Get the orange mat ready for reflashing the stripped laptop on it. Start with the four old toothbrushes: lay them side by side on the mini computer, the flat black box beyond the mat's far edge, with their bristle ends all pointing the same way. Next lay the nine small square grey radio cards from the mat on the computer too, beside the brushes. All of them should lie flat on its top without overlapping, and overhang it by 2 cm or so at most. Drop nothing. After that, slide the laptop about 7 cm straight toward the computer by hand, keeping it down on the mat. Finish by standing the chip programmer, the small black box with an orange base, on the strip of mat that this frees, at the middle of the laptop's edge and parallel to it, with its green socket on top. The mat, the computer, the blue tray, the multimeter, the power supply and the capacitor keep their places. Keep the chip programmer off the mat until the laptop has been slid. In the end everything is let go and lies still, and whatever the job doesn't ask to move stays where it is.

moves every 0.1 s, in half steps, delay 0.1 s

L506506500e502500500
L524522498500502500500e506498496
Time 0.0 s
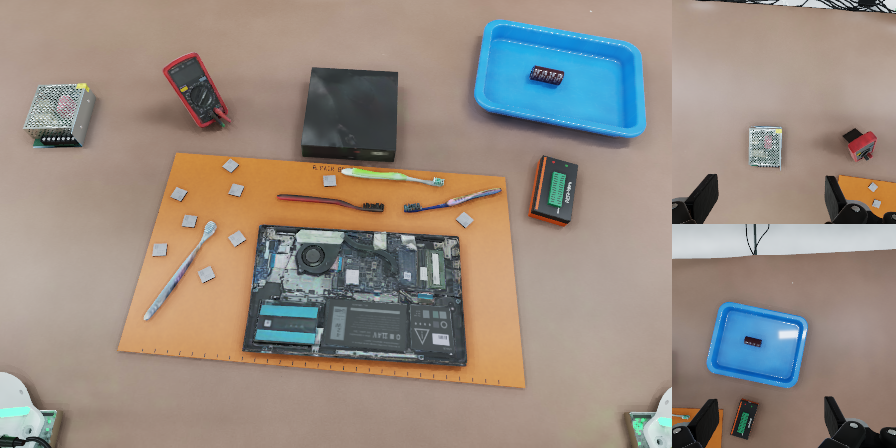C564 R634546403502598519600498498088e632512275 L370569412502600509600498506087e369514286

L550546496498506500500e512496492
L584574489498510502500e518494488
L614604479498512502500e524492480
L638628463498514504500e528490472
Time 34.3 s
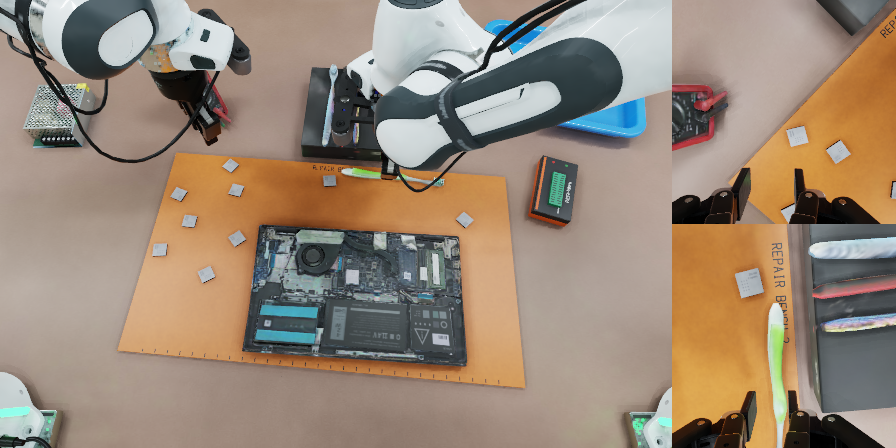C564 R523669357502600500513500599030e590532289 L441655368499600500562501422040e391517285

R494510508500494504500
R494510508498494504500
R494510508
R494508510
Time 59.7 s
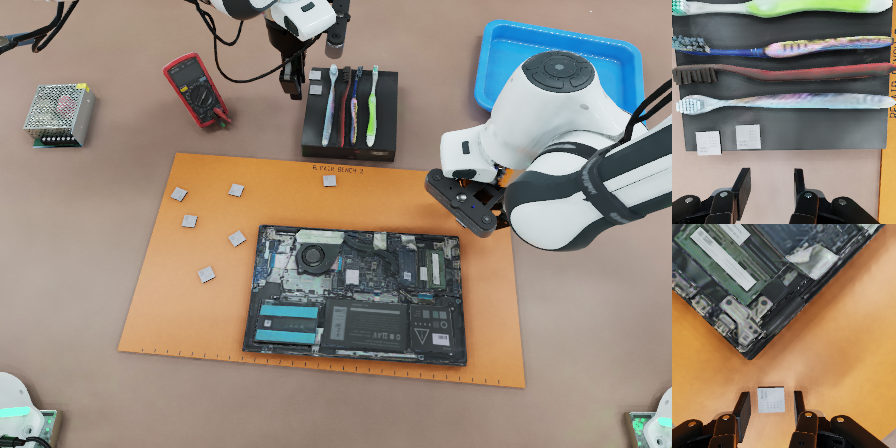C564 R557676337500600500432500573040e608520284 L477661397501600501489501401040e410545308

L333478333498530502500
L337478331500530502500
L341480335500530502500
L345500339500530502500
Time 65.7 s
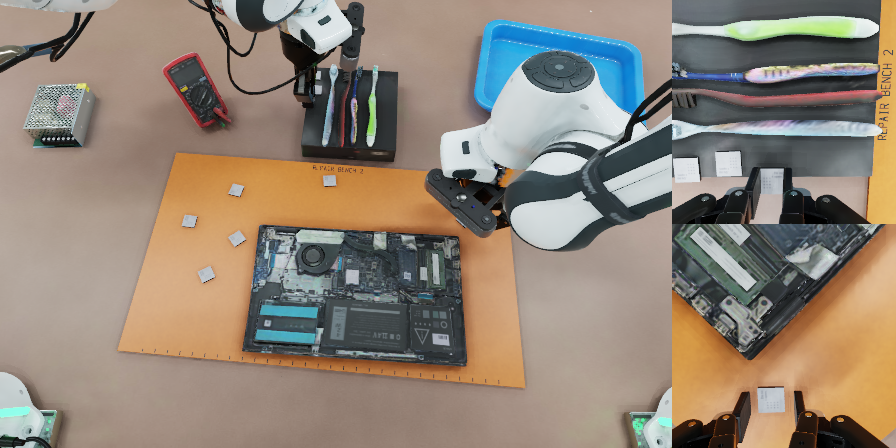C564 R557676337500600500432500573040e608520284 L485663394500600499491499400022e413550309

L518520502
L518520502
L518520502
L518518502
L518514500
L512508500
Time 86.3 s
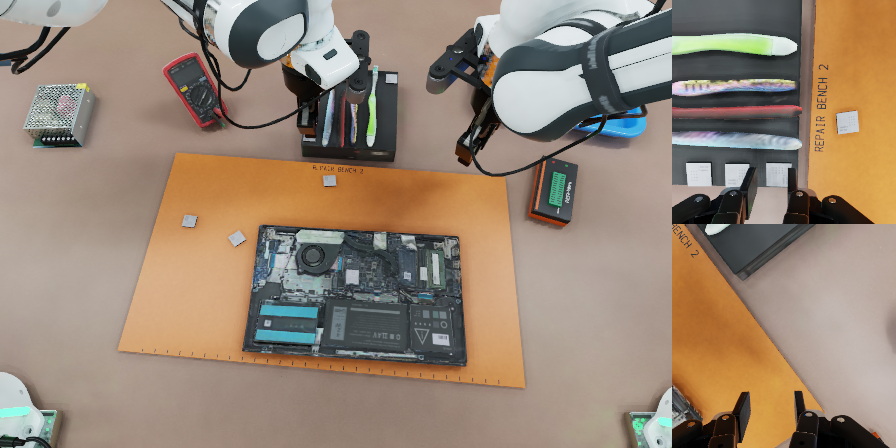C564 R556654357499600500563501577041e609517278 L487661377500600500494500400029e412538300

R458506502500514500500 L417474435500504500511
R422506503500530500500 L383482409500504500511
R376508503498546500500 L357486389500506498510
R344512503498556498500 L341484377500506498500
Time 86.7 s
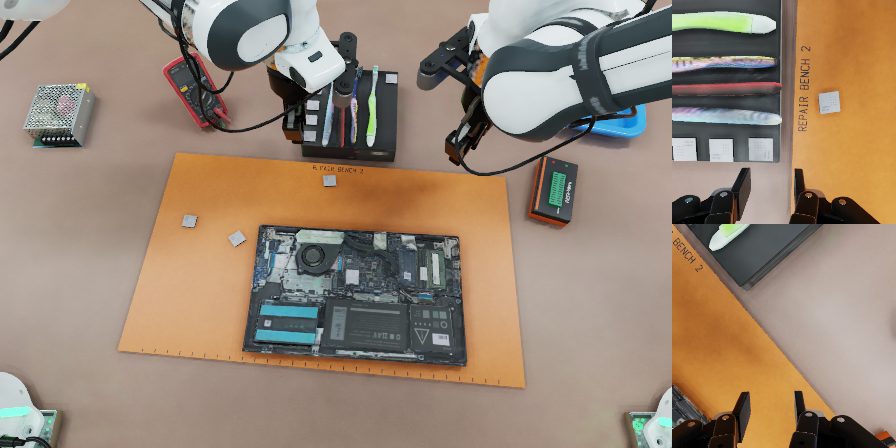C564 R548653356499600500573501569041e606518279 L477660370499600499494499400040e407531295

R326516507498562500500 L335480369502508498500
R320520511498564500500 L335478367502508496500
R322546513498566500500 L339498365502508496500
R324568517498566500500 L341520367502508496500
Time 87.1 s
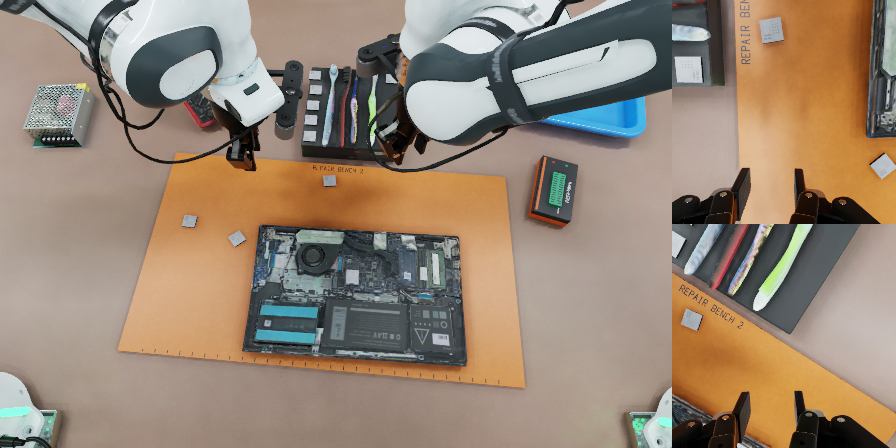C564 R526653354500600500589500545041e596524281 L459660356498600499492499400040e397521287

R338590519498560500500 L353540377504508496500
R352604521498556500500 L367552389504508496500
R394600525500540500500 L403552417504506498500
R430590525500526500500 L434546441502506498500
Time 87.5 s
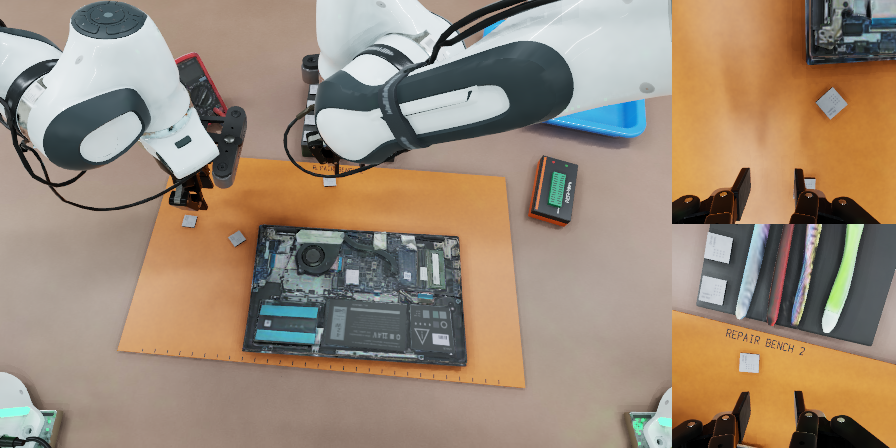C564 R502662353500600500599501516041e582537285 L439668341499600499491499400040e390515280

R464570524500514500500 L464532466502506498500
R486552522500508500500 L482526482504506498500
R494536518 L490522490504506498500
R498526514 L490522492502506498500
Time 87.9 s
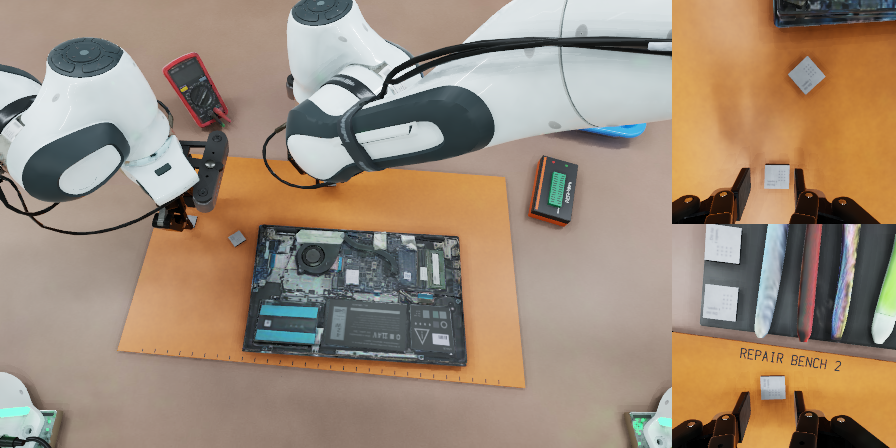C564 R496673355501600500600499508041e574547288 L433673336499600499491499400040e389515280

R498520512 L490520492502506500500
R498518510 L492516492502506500500
R498516512 L492510494502506498500
R498516512 L494506496502506498500
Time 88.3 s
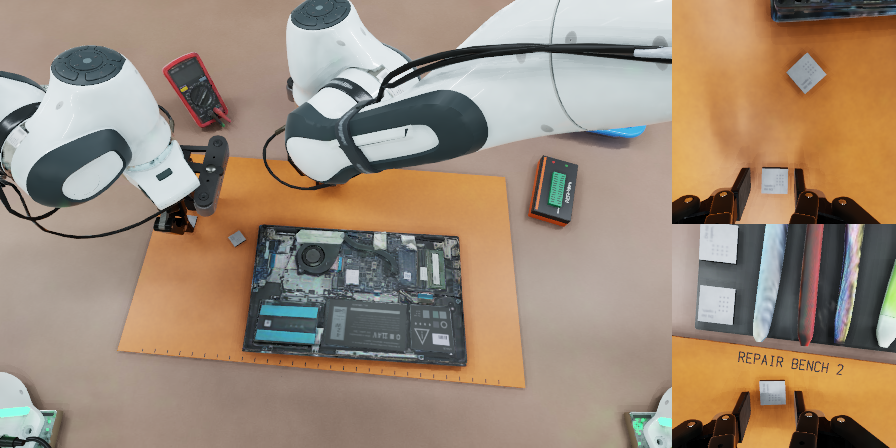C564 R496674355501600500600499508041e574548288 L433675335499600499491499400040e390516282

R498514512 L494504496502506498500
R498514512 L494504496502506498500
R498514510 L494504494502506498500
R498514510 L494504492502506500500
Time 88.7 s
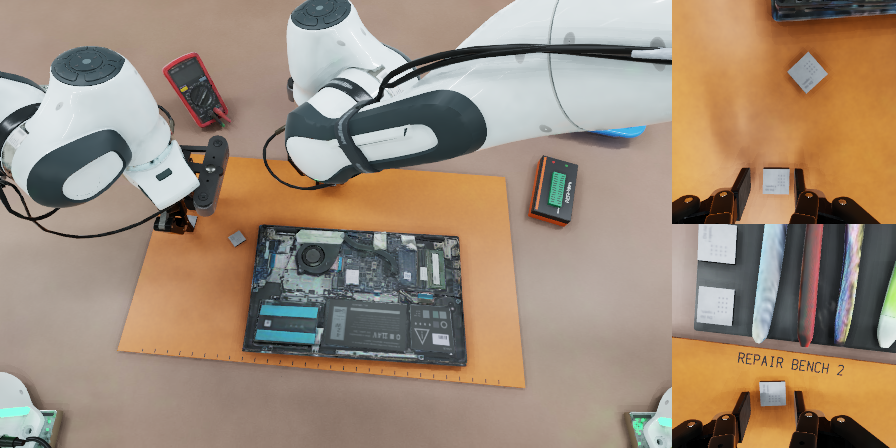C564 R496675355501600499600499507041e573549288 L433675336500600499490499400040e390516282

R498510508 L494504492
R498506504 L498502494
hold
hold
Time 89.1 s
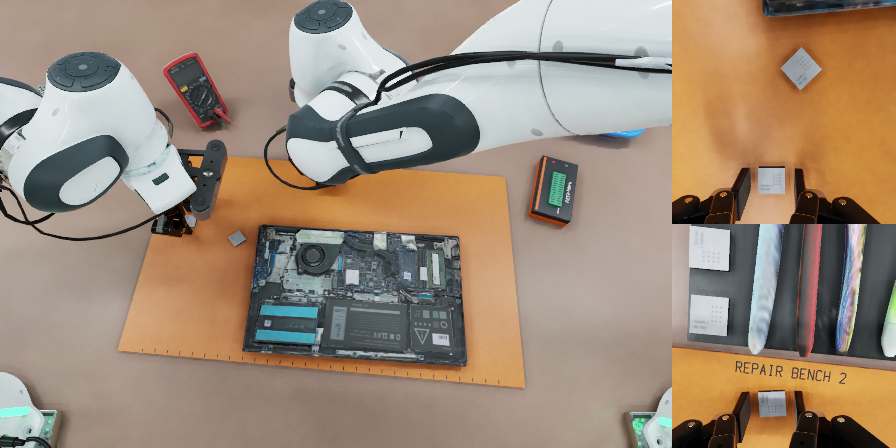C564 R495677357500600500600500506041e573550288 L432676335500600500489500401040e390516282

hold
hold
hold
hold
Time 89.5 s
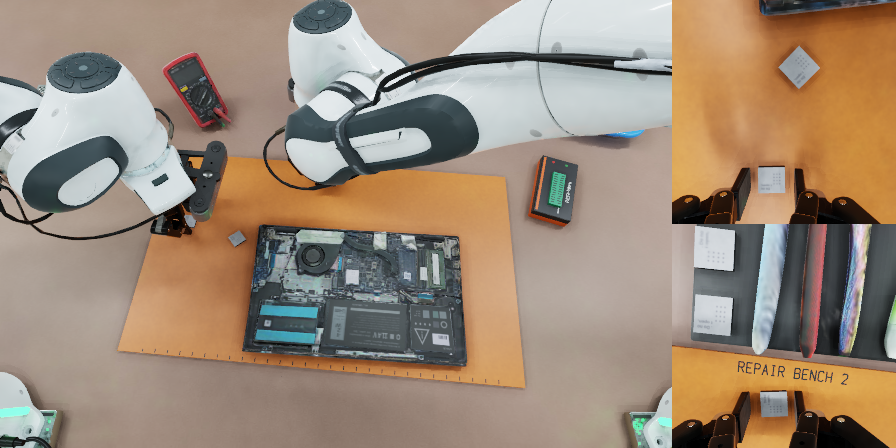C564 R495676357500600500600500507041e573550288 L432676335500600500487500401040e390516282

hold
hold
hold
hold
hold
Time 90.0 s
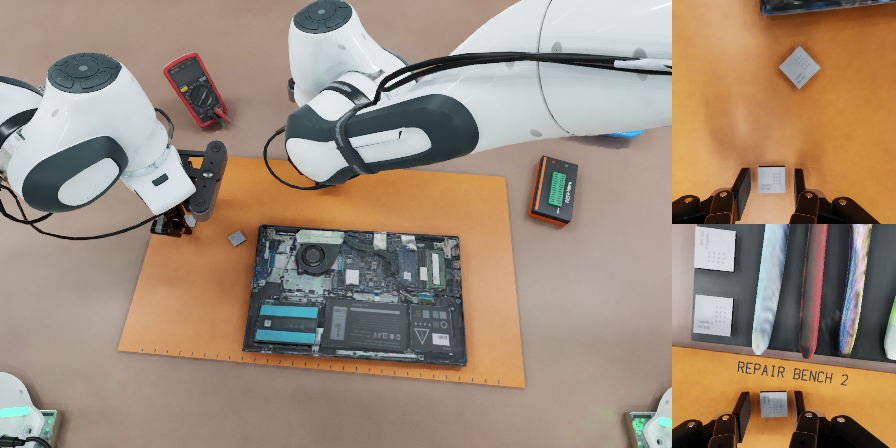C564 R495676357500600500600500507041e573550288 L432676335500600500488500401040e390516282

hold
hold
hold
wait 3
R502498498498500500460
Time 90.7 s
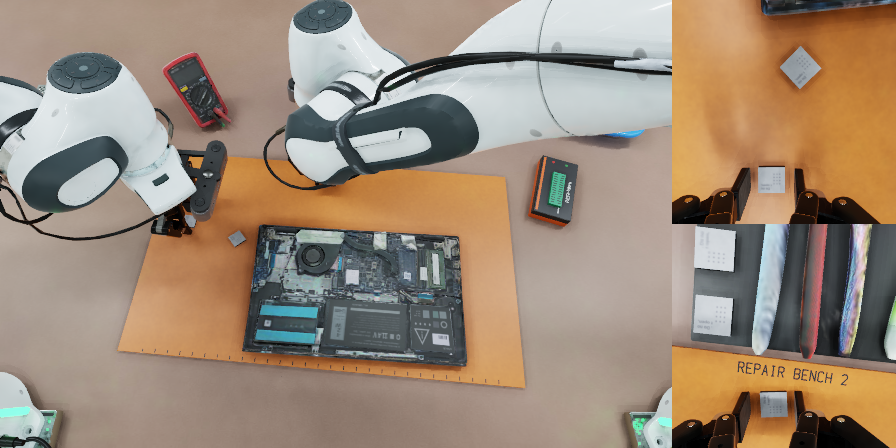C564 R495676357500600500600500507041e573550288 L432676335500600500488500401040e390516282

R502496498498500500460
R502496498500500500460
R504498498500500500475
R504500498500500500479
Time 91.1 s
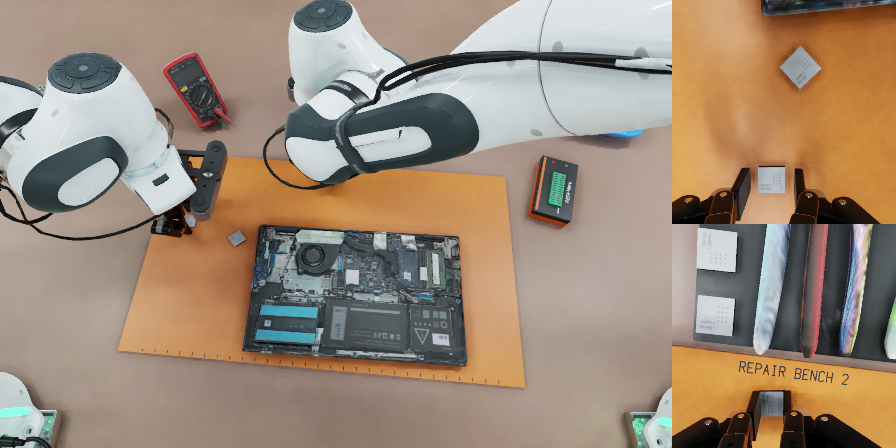C564 R495676357500600500600500507022e573550288 L432676335500600500488500401040e390516282

R504500498500500500479
R504492498500500500479
R502486500
R502458500
R504432500
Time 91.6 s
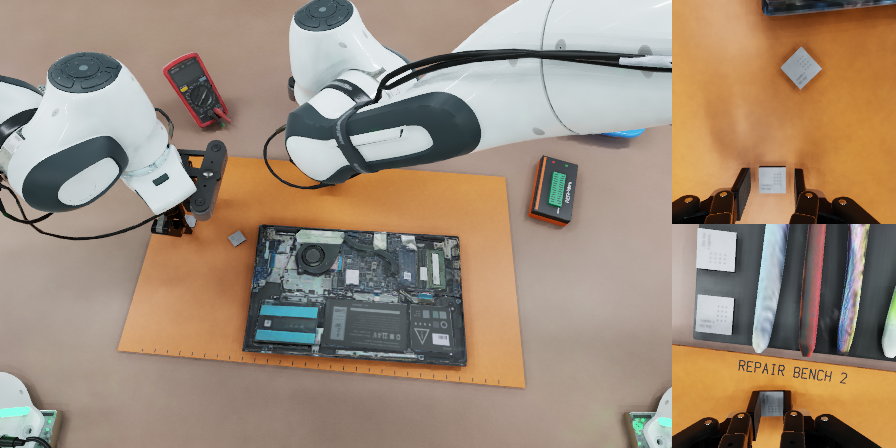C564 R495675357499600500600501507022e573549288 L432676335500600500488500401040e390516282

R514410514498486498490
R526400528500472498490
R546420560500446498490
R565446586502426498490
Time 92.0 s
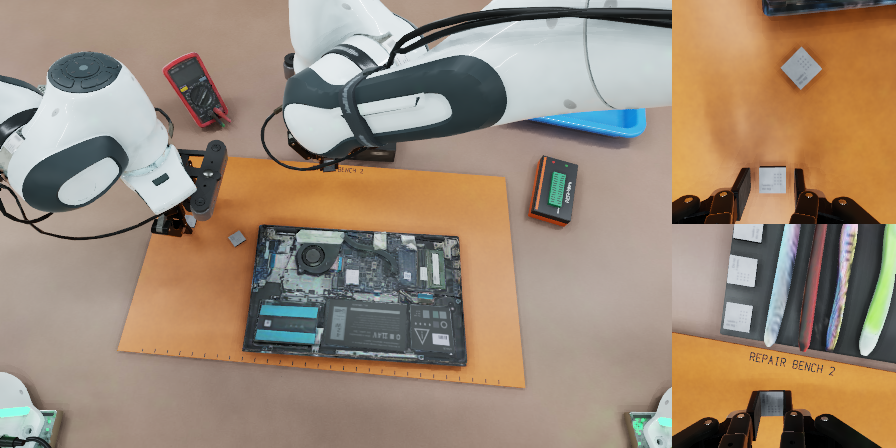C564 R496663359498600499599502516022e577544288 L432676335500600500488500401040e390516282

R577478605502412496490
R579498613502404496490
R573506615502400496490
R563508618502398498490
